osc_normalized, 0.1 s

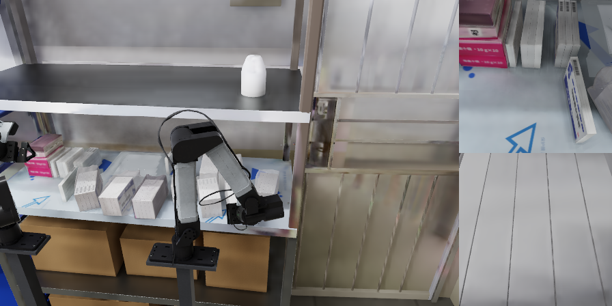R 201 -437 42, 80 22 -56, 26 -97 0, 66. L 189 325 230, 83 1 -55, 2 -100 2, 98. Camera -750 -506 783, 88 10 -47, 11 -99 0

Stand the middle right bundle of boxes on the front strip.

[0.004, -0.020, 0.010, -0.026, -0.009, -0.002, -0.95, 0.000, 0.000, 0.000, 0.000, 0.000, 0.000, -1.00]
